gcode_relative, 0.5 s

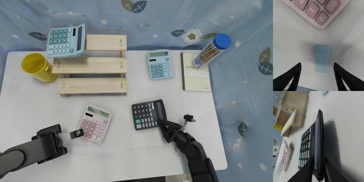R 319 -193 26, 71 56 -43, 6 -65 -76, 18. L 286 241 53, 9 20 -98, -96 -24 -14, 63. Camera 296 -26 663, 26 -10 -96, -9 -99 8

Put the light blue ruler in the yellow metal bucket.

T1 G91 G1 X-0.2 Y0.2 Z-0.4 A-0.1 B0.2 C0.0 S0.0
T2 G91 G1 X-3.3 Y-2.2 Z-6.3 A-0.7 B2.5 C0.3 S62.9
